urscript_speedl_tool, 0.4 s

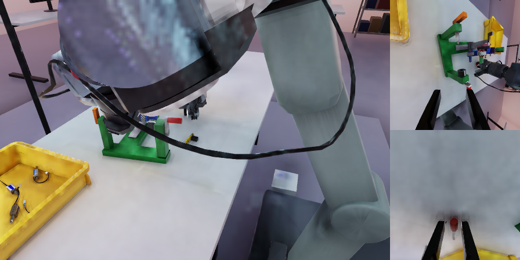R -23 523 945, -3 97 24, -99 0 -14, 27. L -164 331 569, -1 79 61, 31 -58 76, 43. Camera 538, 0 54 84, 100 1 0

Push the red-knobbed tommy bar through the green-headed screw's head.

speedl(in_tool([0.000, 0.001, 0.001, 0.00, 0.02, -0.01]), a=5) # right
rq_move(255) # right
speedl(in_tool([0.000, 0.000, 0.000, 0.00, 0.00, 0.00]), a=5) # left
rq_move(10) # left
